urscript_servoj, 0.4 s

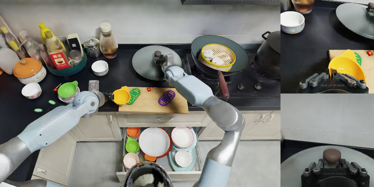R joints -120 -70 77 64 134 -6 15, 867 -100 113, 91 22 -36, 24 -97 0, 36. L joints 76 48 -59 -111 -162 26 -28, 558 174 93, 64 -21 -74, -15 -98 15, 5. Camera 2 18 891, 58 0 -82, 0 -100 0
servoj([-2.0874, -1.2188, 1.3360, 1.1128, 2.3424, -0.0970, 0.2631]) # right
rq_move(167) # right
servoj([1.3273, 0.8369, -1.0274, -1.9370, -2.8259, 0.4468, -0.4849]) # left
rq_move(243) # left

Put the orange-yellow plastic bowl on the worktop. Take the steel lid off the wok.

servoj([-2.1366, -1.2245, 1.3229, 1.0981, 2.3148, -0.0503, 0.2350]) # right
rq_move(255) # right
servoj([1.4590, 0.9017, -1.0910, -1.8008, -2.8717, 0.3966, -0.5332]) # left
rq_move(255) # left
